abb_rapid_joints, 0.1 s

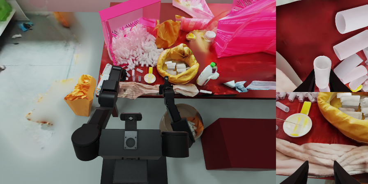R joints -17 22 18 -104 -20 -18 63, 501 -224 126, 76 6 -65, 8 -100 0, 38. L joints 60 7 -1 24 80 66 -20, 636 93 27, 28 -26 -92, 93 -15 32, 20. Camera -144 -30 1198, 48 0 -88, 2 -100 0
T_ROB_R: MoveAbsJ [-17.0,22.1,18.3,-103.6,-20.3,-17.7,63.4], vmax, fine, tool0;
T_ROB_R: g_MoveTo 37.6;
T_ROB_L: MoveAbsJ [60.1,6.5,-0.7,24.5,80.4,65.7,-19.6], vmax, fine, tool0;
T_ROB_L: g_MoveTo 20.3;

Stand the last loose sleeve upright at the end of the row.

T_ROB_R: g_MoveTo 38.0;
T_ROB_L: MoveAbsJ [61.5,7.3,2.2,21.7,81.4,65.4,-16.5], vmax, fine, tool0;
T_ROB_L: g_MoveTo 17.2;
